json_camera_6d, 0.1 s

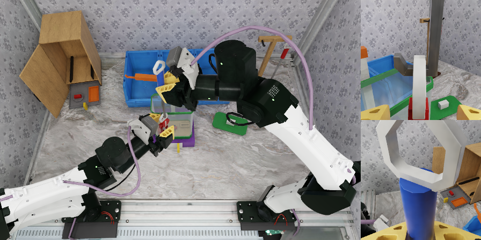R -44 -78 585, -94 -7 34, 23 -86 46, 16. L -46 10 752, 70 -63 34, 72 60 -35, 49. Camera 943, 0 -49 -87
{"right": {"position": [-0.044, -0.078, 0.585], "rotation": [-0.258, -0.511, -0.820, 0.231, -0.857, 0.461], "gripper": 0.016}, "left": {"position": [-0.046, 0.010, 0.752], "rotation": [-0.015, -0.487, -0.873, 0.716, 0.605, -0.349], "gripper": 0.049}}

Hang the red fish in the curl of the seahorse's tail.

{"right": {"position": [-0.044, -0.078, 0.585], "rotation": [-0.258, -0.511, -0.820, 0.232, -0.857, 0.461], "gripper": 0.000}, "left": {"position": [-0.048, 0.012, 0.756], "rotation": [-0.004, -0.492, -0.871, 0.717, 0.605, -0.345], "gripper": 0.048}}
